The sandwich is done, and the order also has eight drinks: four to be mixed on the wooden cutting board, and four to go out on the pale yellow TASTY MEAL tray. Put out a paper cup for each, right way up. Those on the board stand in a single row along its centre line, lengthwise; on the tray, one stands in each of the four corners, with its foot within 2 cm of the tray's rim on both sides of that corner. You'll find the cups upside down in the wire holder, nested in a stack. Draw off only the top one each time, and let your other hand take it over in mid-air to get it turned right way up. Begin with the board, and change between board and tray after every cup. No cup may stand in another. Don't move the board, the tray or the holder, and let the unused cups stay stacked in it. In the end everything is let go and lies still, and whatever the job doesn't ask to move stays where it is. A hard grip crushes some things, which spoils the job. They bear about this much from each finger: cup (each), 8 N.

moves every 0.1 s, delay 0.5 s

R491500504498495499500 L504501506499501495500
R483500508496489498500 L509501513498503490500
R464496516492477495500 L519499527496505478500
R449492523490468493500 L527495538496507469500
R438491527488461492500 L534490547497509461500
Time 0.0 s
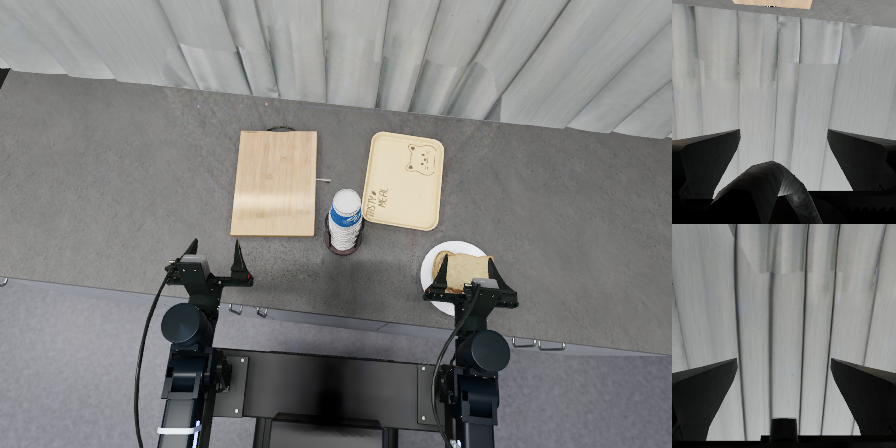C571 R567681294511506599401501511084 L441684303506514599400508505084

R434491527488458492500 L537489550498510457500
R434493527487458492500 L539490551496510456500
R436497525486459492500 L539492551495510456500
R443503522488465493500 L539494550494511456500
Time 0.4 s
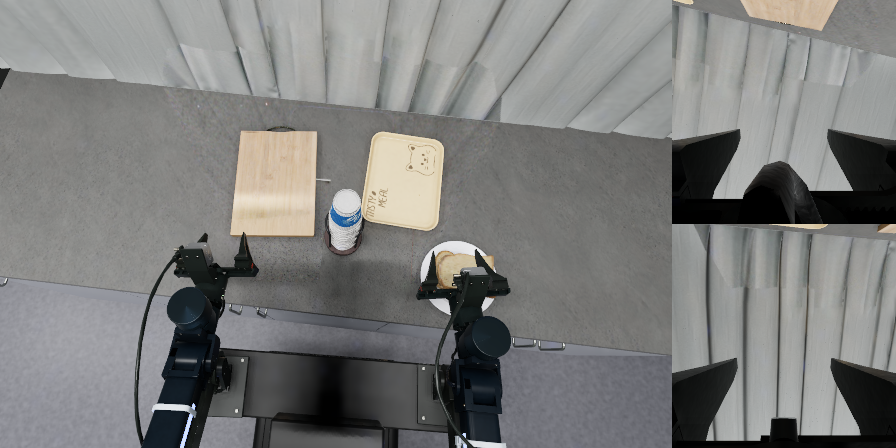C571 R559683299492517598400505491084 L445688310512522597404526506084

R450507518489470494500 L538496549493511456500
R466507512492481496500 L537496545493511458500
R478505506495488498500 L534497542493510461500
R489503502498494499500 L526498530494508470500
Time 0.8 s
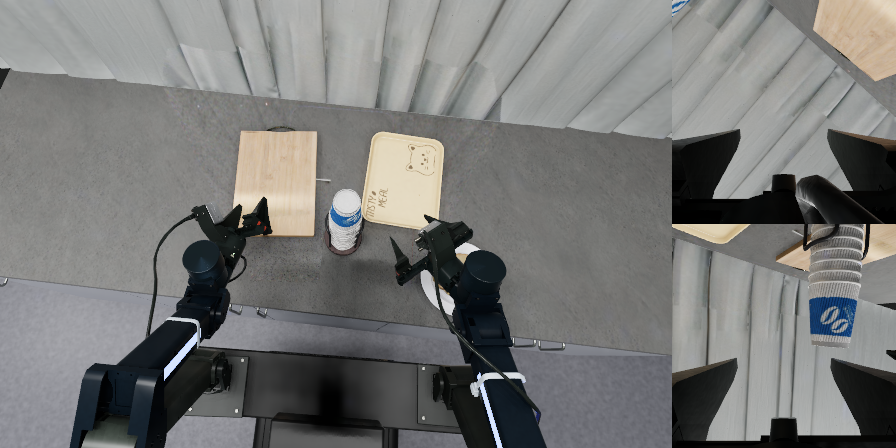C571 R535681311447538576419506441084 L459688328532521592430571508084

R496501500 L519498519496506479500
L511499508498504489500
L506501502499502496500
L504501500
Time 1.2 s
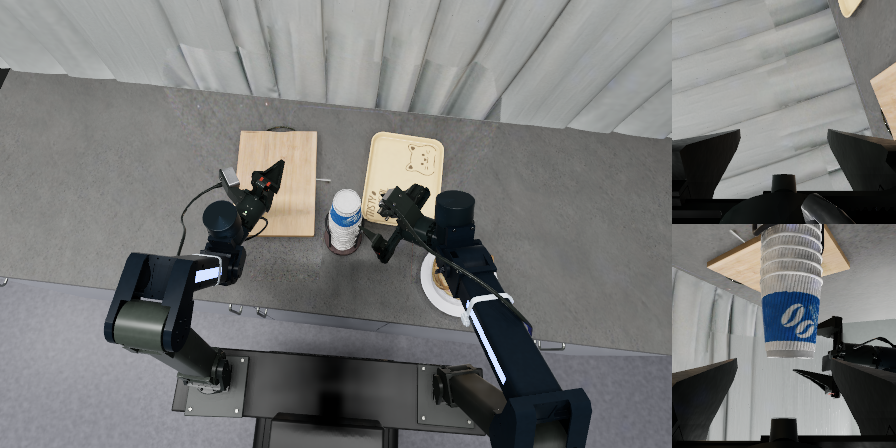C571 R518683319429549550443501418084 L473688347550509586477597504084

R498499500 L503502499
L503502499
L503502500
L502502500
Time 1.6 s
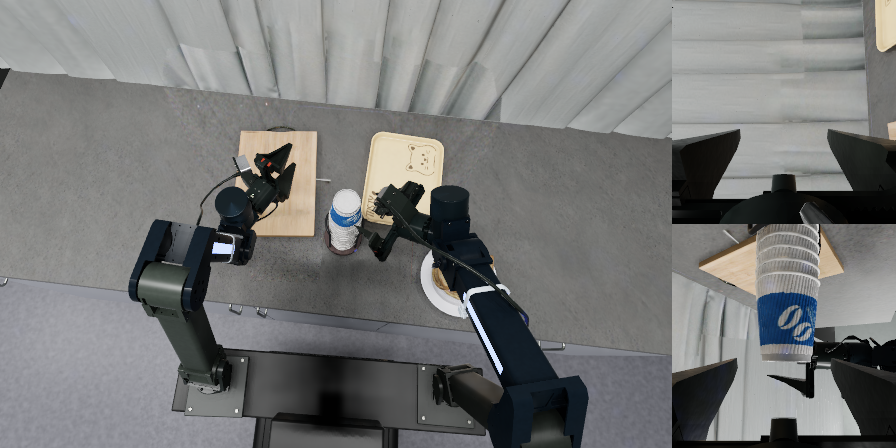C571 R517684320428550547445501416084 L479687354556500583501600499084

L501502500
hold
hold
hold
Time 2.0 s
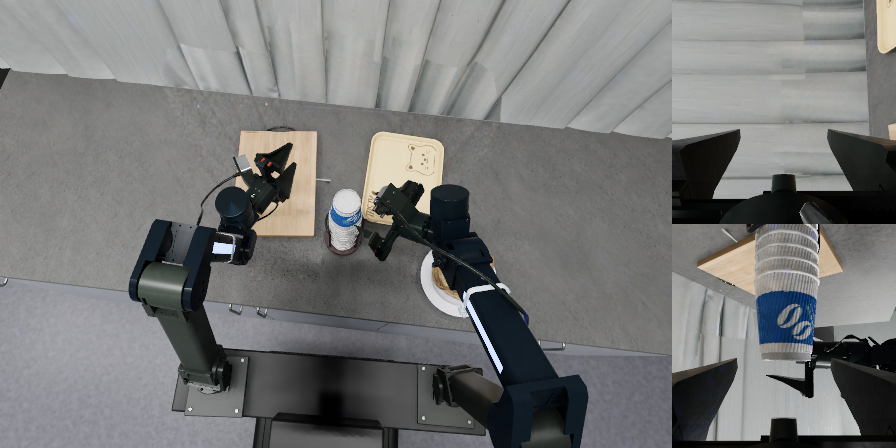C571 R517683320427550547446500416084 L479687354556500583502600499084

hold
R494503504500500500495
R488505509500500500495
R482509514500501500495
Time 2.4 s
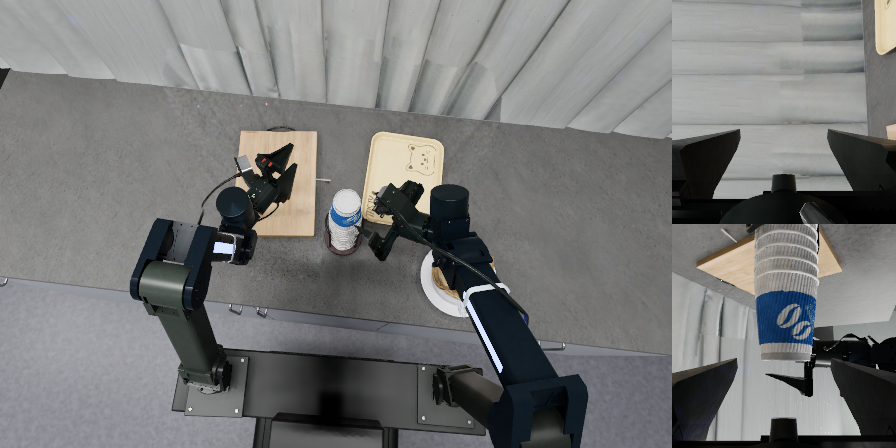C571 R517683320427550547446500416084 L480688354556500583502600498084

R479512518501502500495
R482511516501502500495
R487508513501502501495
R494502508501502501495
R499500505501502500495
R501499503501502500495
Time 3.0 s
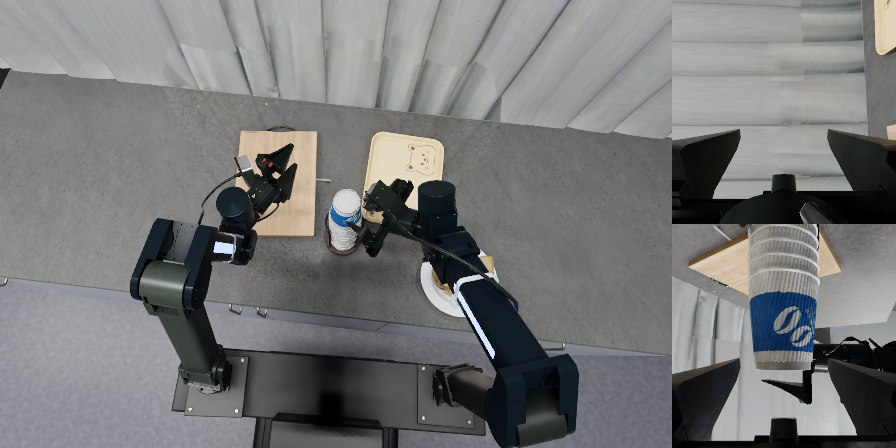C571 R511686323426551545448499415078 L480688354556500583501600499084

R502499503501502500495
R502500503501502500495
R501500502500501500495
R501501501500501500495
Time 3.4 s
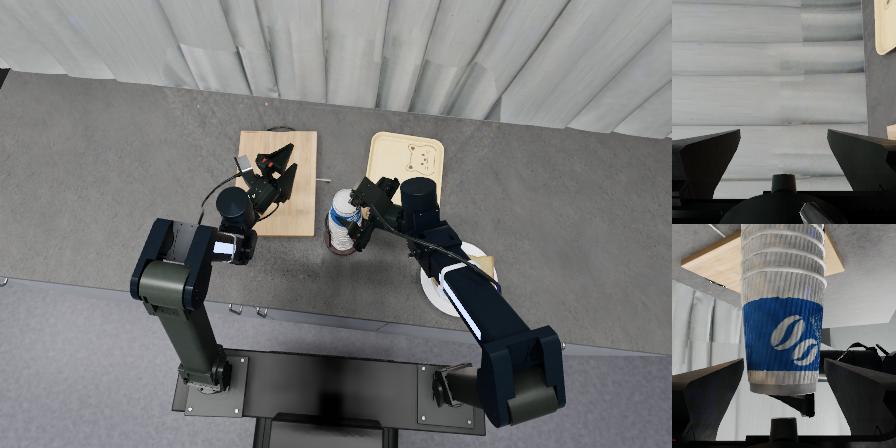C571 R506690326426550545447499415070 L480688354556500583501600499084

R501501500500501500495
R501501500500500499495
hold
hold
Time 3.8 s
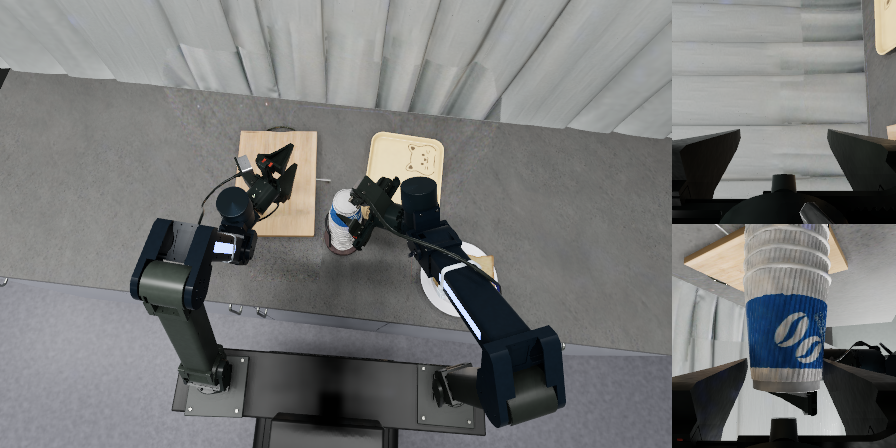C571 R506689326427550546447500415064 L480688354556500583501600499084

R500492500
R500483499
R500463499
R500448500
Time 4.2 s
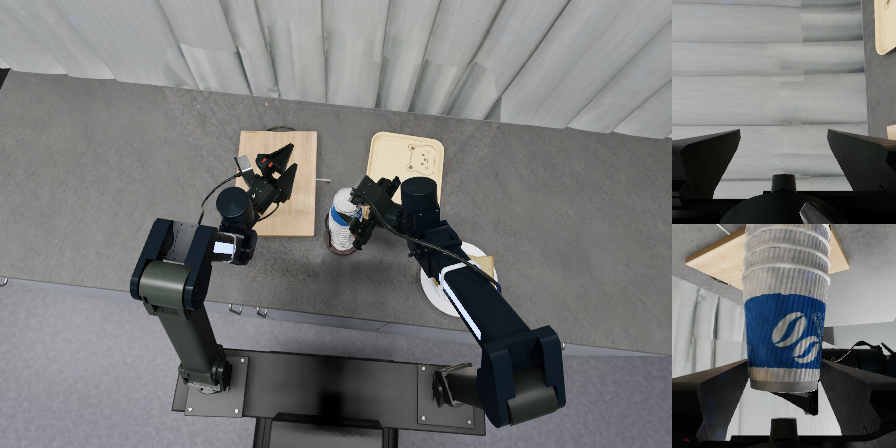C571 R506689327427550547446500416060 L480688354556500583501600499084

R500446500500501502500
R501453500498501503500
R504469507492506511500
R506480513488510519500
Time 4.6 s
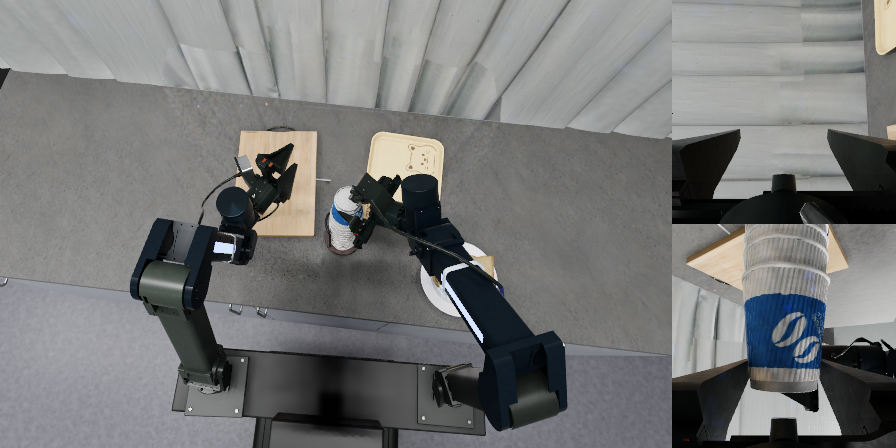C571 R507683327427551546446500416060 L480688354556500583501600499084

R508490522484515529500
R509495528482518535500
R511498532481520538500
R511496532481520539500
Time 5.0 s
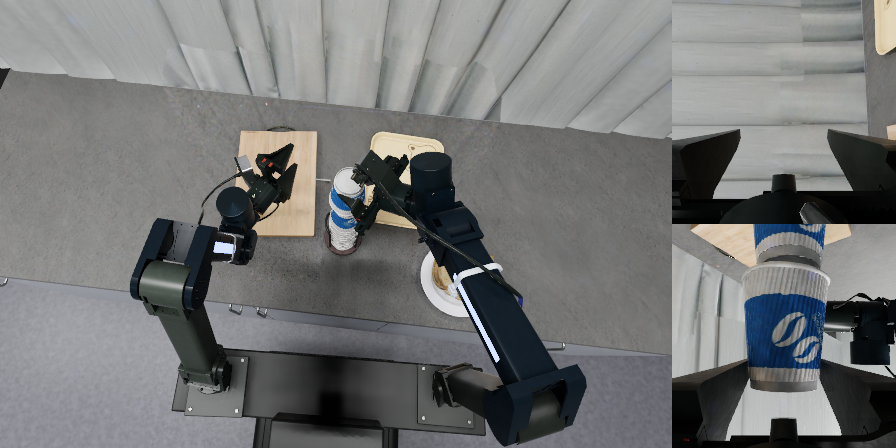C571 R507666328427548548444498417060 L480688354556500583501600499084

R511504532482520539500
R513512533482521539500
R514523534481522539500
R515528534482522539500
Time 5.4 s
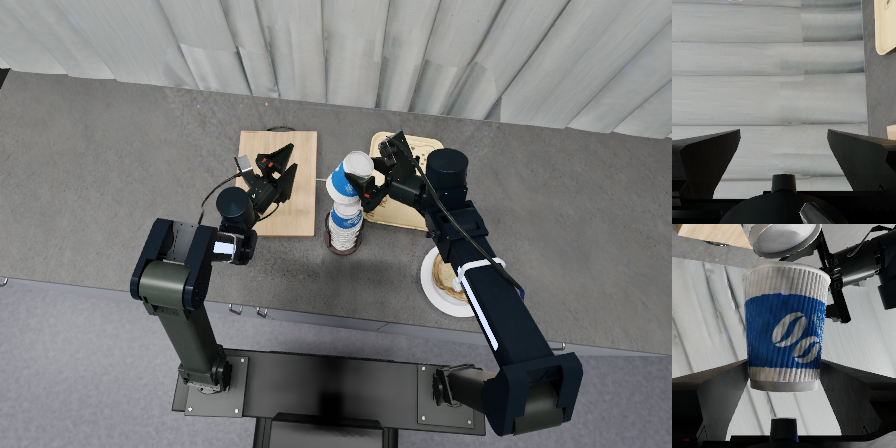C571 R511665336424532557435462434060 L480688354556500583501600499084

R513531532483521538500 L506500500
R511530530484520537500 L512499500
R503523524488516529500 L523500501
R496515520492512522500 L530501502
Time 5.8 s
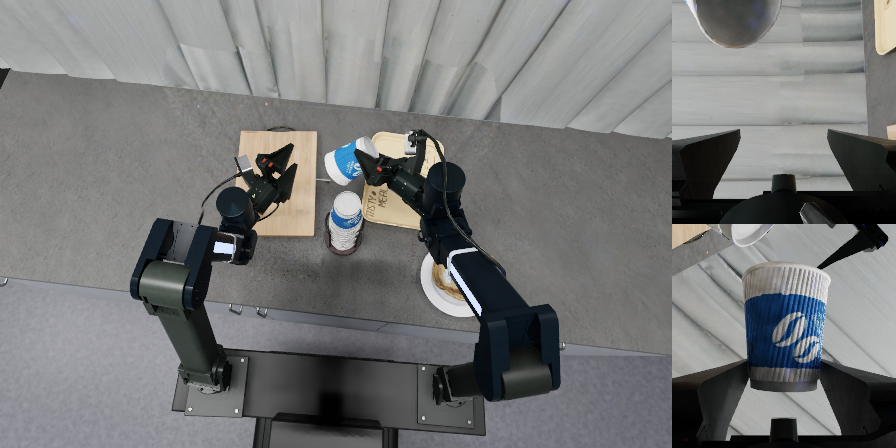C571 R515671348431513572449421465060 L480688354556500583501600499084

R490503513497506512500 L536502503
R490500508500503506500 L537502506
R493498504 L531502513
R499500502 L525503517
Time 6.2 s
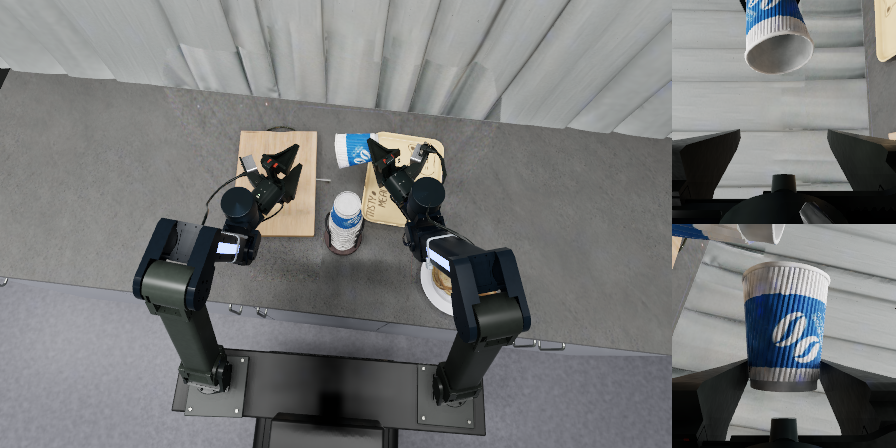C571 R520685359450504587484401496059 L484687354558500582501600499084

R501499502 L517504522
L514504523
L508504518
L505504512
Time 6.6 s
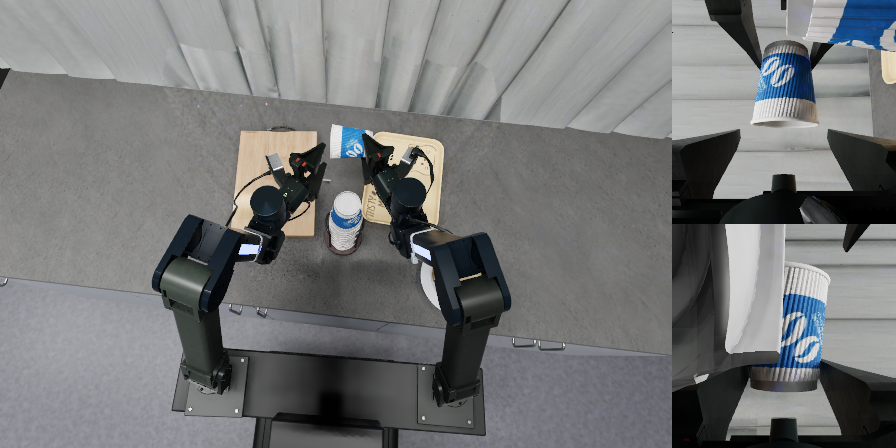C571 R516688363457501590499400501059 L499687355558499581502600500084

L501504506
L499504503
L499504502
L498503501
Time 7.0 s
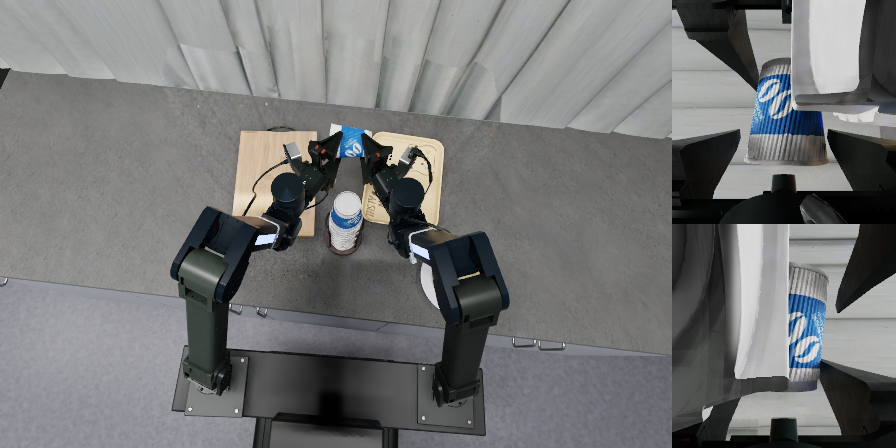C571 R515688364457501590500400501059 L507687362558499582501600500084

L498503501
L498503501
L499502501
hold
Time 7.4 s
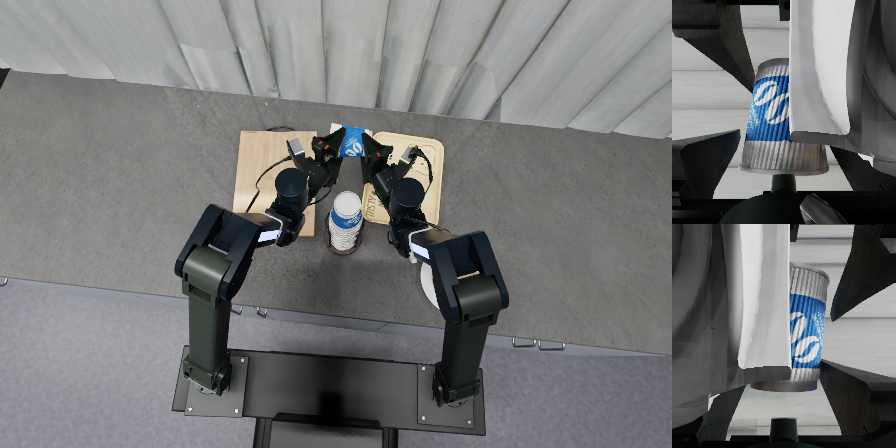C571 R515688364457500590500400500059 L508687364557500582501600500084

hold
hold
hold
L500500500500501499495
L500500500500501499495
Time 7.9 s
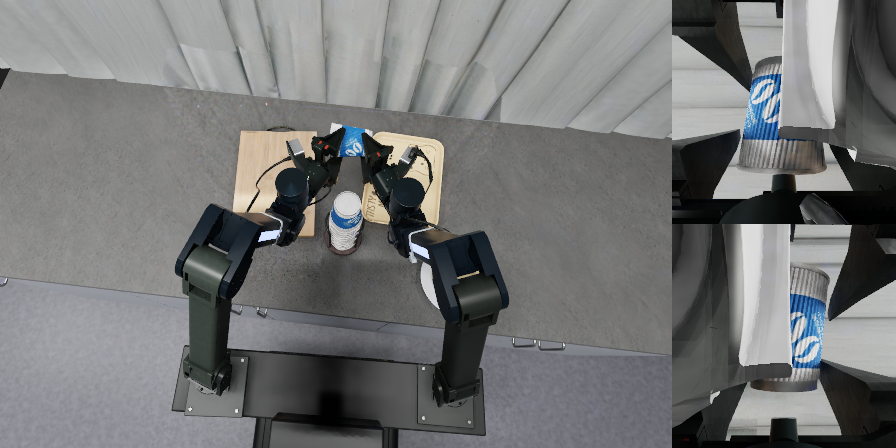C571 R515688364457500590500400500059 L508688364557500582501600499084

L499500500500500499495
L499499500500500499495
L499499500500500500495
L499500500500500500495
L500501500500500500495
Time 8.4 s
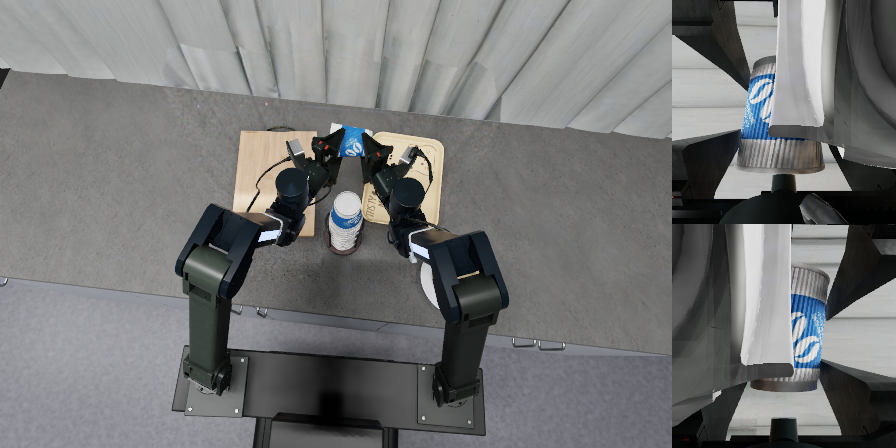C571 R515688364457500590500400500059 L508688364557501582501600498080

L500501500500500500495
hold
hold
R500499499500500500524
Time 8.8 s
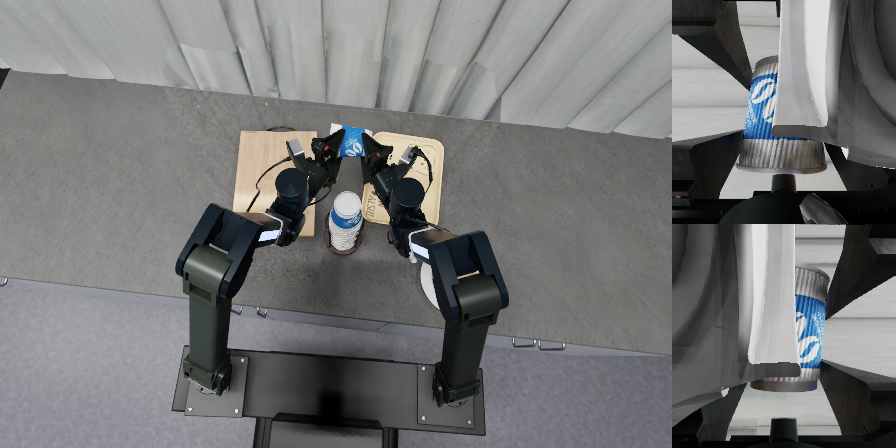C571 R515688364457501590499400500059 L508688364557500582501600499074

R500499499500500500524 L500501500500500500509
R505500492499500500514 L491500501501501505500
R510501484 L482500502502501510500
R523502477 L466506511504502524500
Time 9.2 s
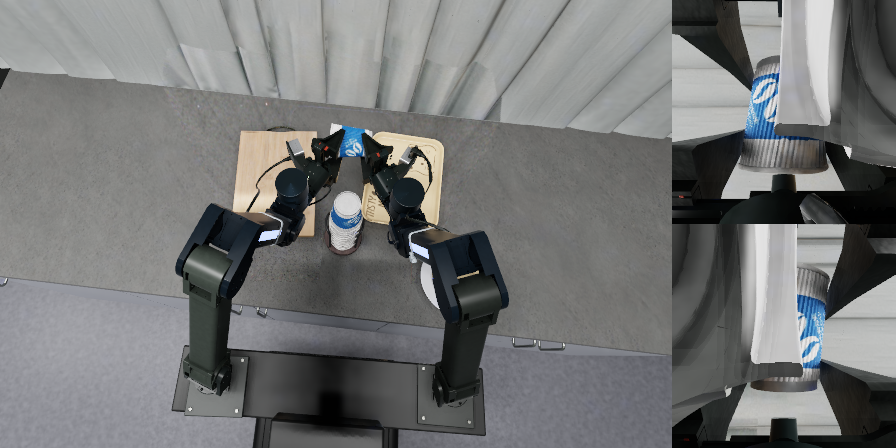C571 R515688364457501590499400501059 L508688364557500582501600499072

R532502473 L457511517506503536500
R542500476 L452521528508504546500
R544499479 L455527535509506550500
R534500485500497500500 L456533539508507553500
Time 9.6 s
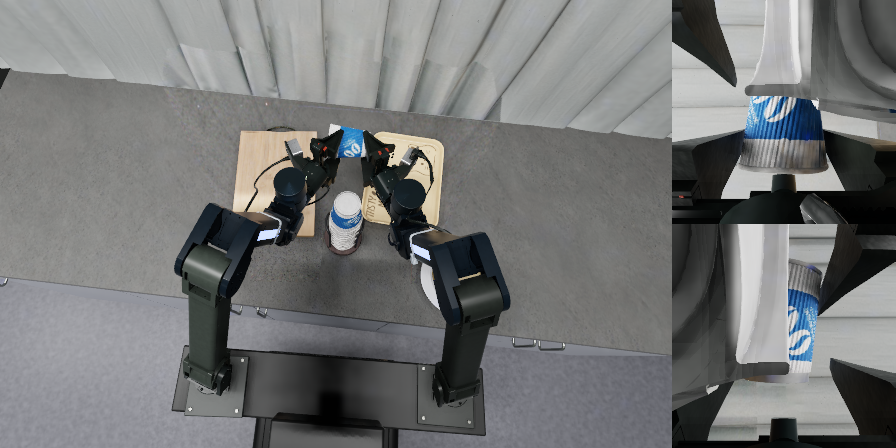C571 R517688362458501591499400501082 L505689365557502582498600499072

R522500489500497500500 L455538539507506554500
R508501492 L455537539508506554500
R500501495 L453536539508505554500
R498501497 L460537533507504545500
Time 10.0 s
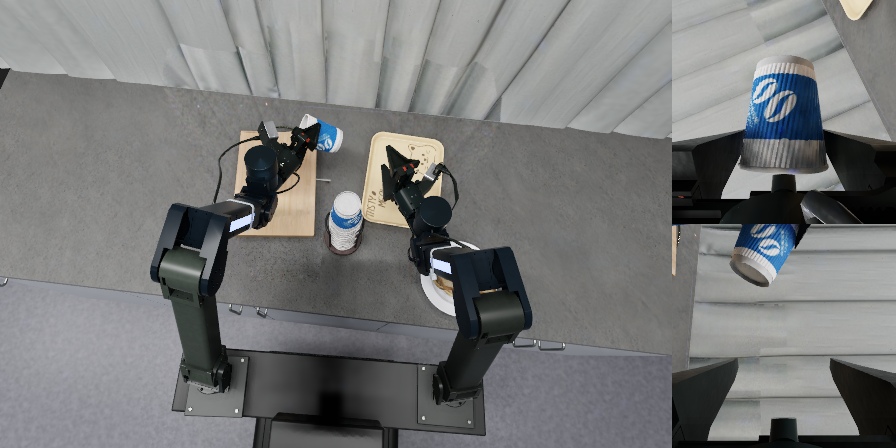C571 R533688352459501591500400501082 L486695377553523582449585510072

R498501497 L468539526505503537500
R498501497 L483539515503503522500
R498502498 L492537508502502511500
R499502498 L497527505502501504500
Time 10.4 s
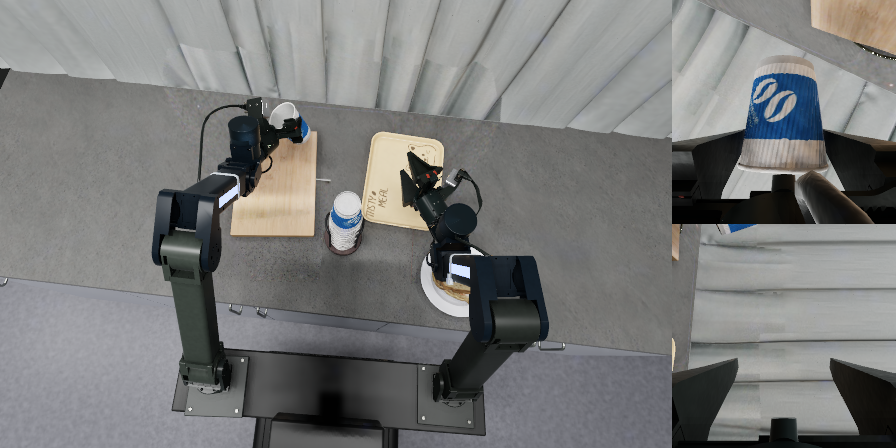C571 R539687350458500591500400500082 L471707391540542581412543521072

R499501499 L499518504503500502500
L500509504503499501500
L500506504
L500503503
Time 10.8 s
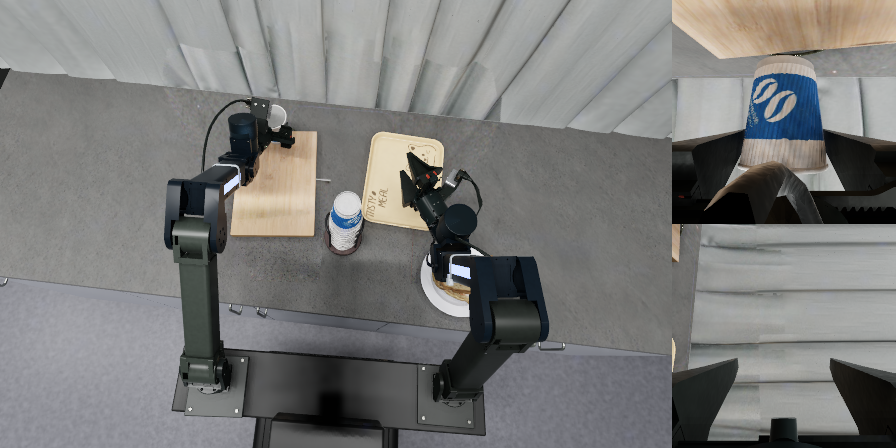C571 R539687350457500590500400500082 L460725399525551582404504527072

L501501502
L501501502
L501500501
hold
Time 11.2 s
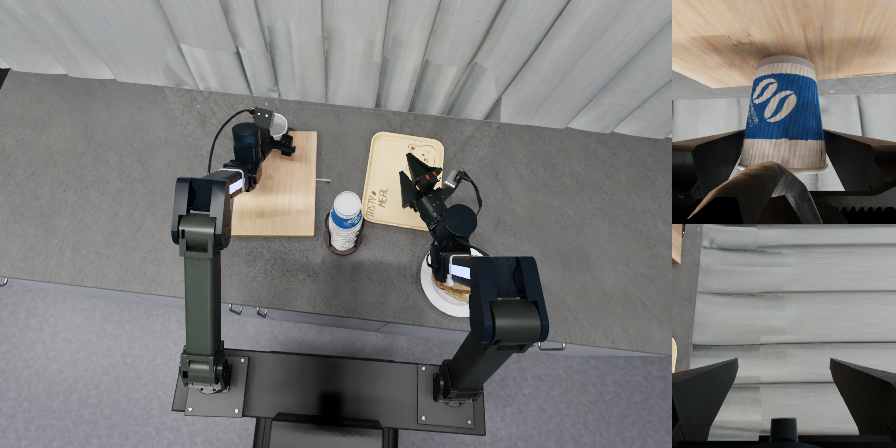C571 R539687349457501590500400501082 L459731399524551582404502527072

hold
L501501501500500500514
L501500501500500500511
L501500500500500500507
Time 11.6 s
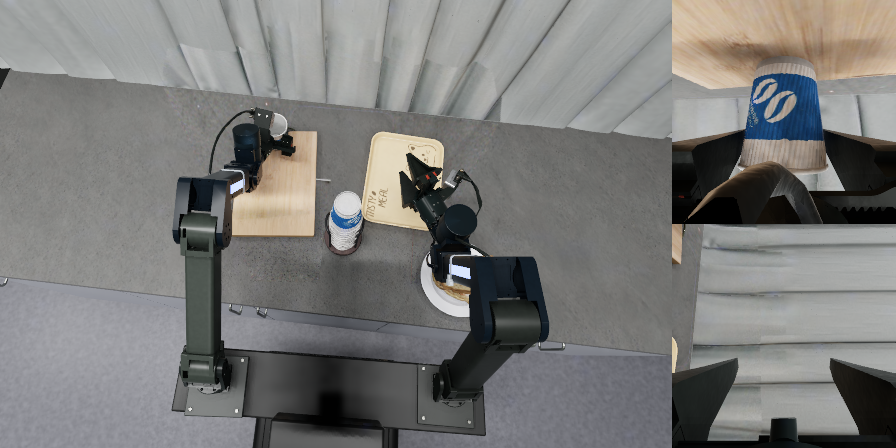C571 R539688349457501590500400501082 L459732400524550583404502527072

hold
hold
hold
L500496497
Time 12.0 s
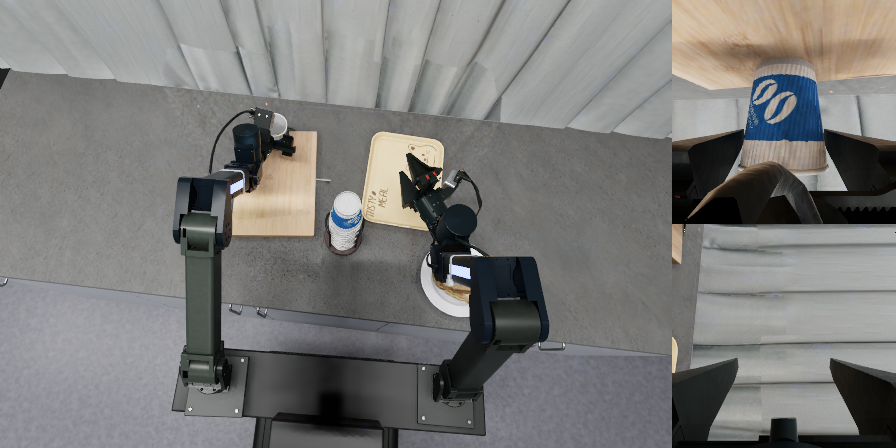C571 R539688349457501590500400501082 L459732400524550583404502527079

L499493493
L495482479
L492470468
L497460458502505500500
L503458451502509500500
L517461445502515500500
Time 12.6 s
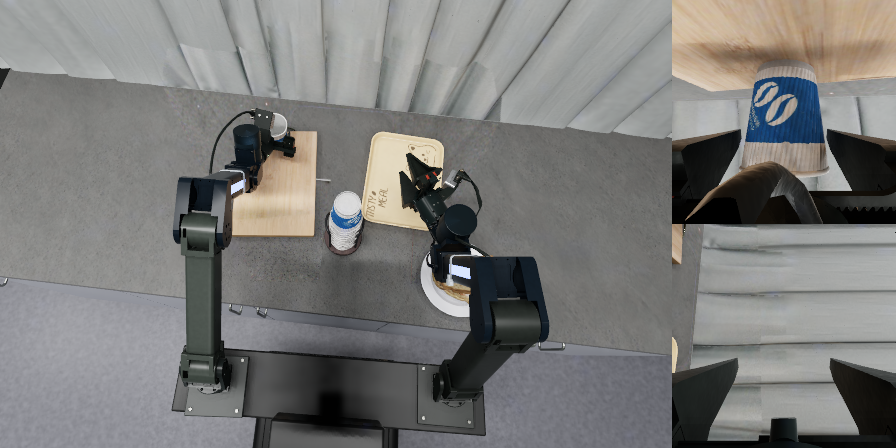C571 R539688349457501590500400501082 L459732399524551583404502527082

L526465442501519500500
L533467441501521500500
L536468439500523500500
L536469438499523500500
